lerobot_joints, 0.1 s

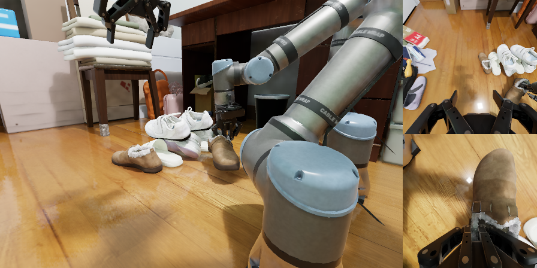R joints -53 -86 -129 -60 86 -109, 380 -119 89, -4 -11 -99, 56 82 -12, 13. L joints -44 -53 -111 -85 71 42, 371 280 414, 47 0 -88, 0 -100 -1, 88. Camera -64 522 339, 66 -71 -26, -73 -68 0
{"right_j1.pos": -52.8, "right_j2.pos": -86.4, "right_j3.pos": -129.4, "right_j4.pos": -60.0, "right_j5.pos": 86.4, "right_j6.pos": -108.6, "right_grip.pos": 15, "left_j1.pos": -44.2, "left_j2.pos": -52.9, "left_j3.pos": -111.5, "left_j4.pos": -85.2, "left_j5.pos": 70.8, "left_j6.pos": 41.8, "left_grip.pos": 100}

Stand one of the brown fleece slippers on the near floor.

{"right_j1.pos": -42.2, "right_j2.pos": -88.5, "right_j3.pos": -130.0, "right_j4.pos": -57.3, "right_j5.pos": 83.6, "right_j6.pos": -125.4, "right_grip.pos": 1, "left_j1.pos": -44.2, "left_j2.pos": -52.9, "left_j3.pos": -111.5, "left_j4.pos": -85.2, "left_j5.pos": 70.8, "left_j6.pos": 41.8, "left_grip.pos": 100}
